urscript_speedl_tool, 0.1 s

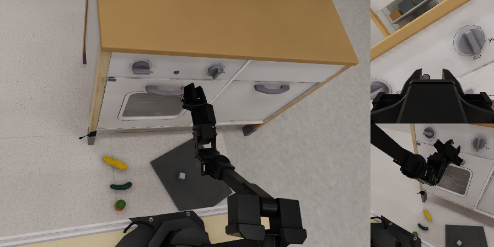R 225 571 360, -18 -1 98, 85 50 16, 26. Camera 1112, 31 86 40, 94 -34 0

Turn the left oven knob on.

speedl(in_tool([-0.105, -0.120, -0.002, 0.08, -0.02, 1.36]), a=5)
rq_move(135)
